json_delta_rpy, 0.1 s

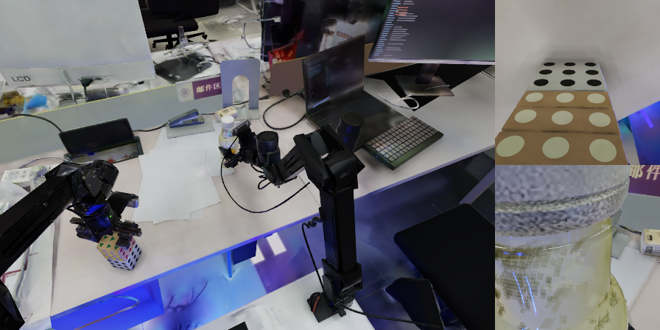R 525 -233 99, 90 38 -22, 38 -92 -1, 61. L 317 151 91, -4 3 -100, -59 -81 0, 57. Camera -109 -6 750, 60 -28 -75, -41 -91 1

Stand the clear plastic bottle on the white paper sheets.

{"right": {"position": {"x": 0.0, "y": 0.1, "z": 0.8}, "grip": 0.23}, "left": {"grip": 1.00}}
